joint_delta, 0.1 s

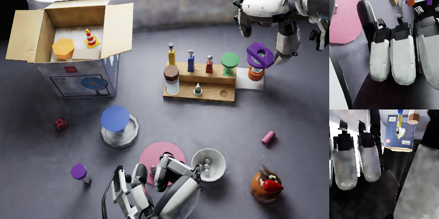R joints -9 -77 104 -125 35 50, 585 -156 143, -29 38 -88, -79 -62 0, 70, tips 37 120 70, 41 24 77, 22 73 5, 37 71 -9, 48 71 -25. L joints 58 -83 42 146 61 15, 366 69 51, 53 25 -81, 42 -91 -1, 29, tips 44 -98 70, 44 -42 73, 22 -72 11, 34 -72 -3, 47 -70 -18. Camera 136 -7 712, 47 7 -88, 1 -100 -8

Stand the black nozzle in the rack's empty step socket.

R500500500500500500505t500499500i500500500l500500500 L517480516519520506497t500499500i500501500r500500500
